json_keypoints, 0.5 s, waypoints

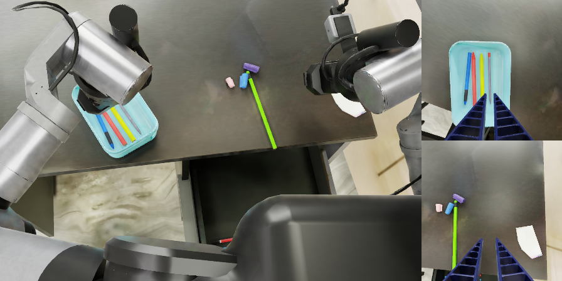R 432 -71 416, 52 14 -84, 21 -98 -3, 22. L 396 319 400, 33 8 -94, 56 -82 12, 14. Camera 4 199 1160, 37 -7 -93, -2 -100 6
{"right": {"points": [369.5, -87.7, 517.0, 428.0, -50.9, 416.7, 436.6, -91.7, 415.4]}, "left": {"points": [357.0, 309.9, 512.7, 405.5, 305.6, 401.7, 386.8, 333.1, 397.5]}}

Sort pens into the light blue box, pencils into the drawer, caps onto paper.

{"right": {"points": [362.6, -39.4, 505.3, 398.4, -4.0, 394.4, 408.0, -44.0, 392.4]}, "left": {"points": [356.9, 310.3, 512.9, 405.6, 305.9, 402.0, 386.6, 333.7, 397.8]}}
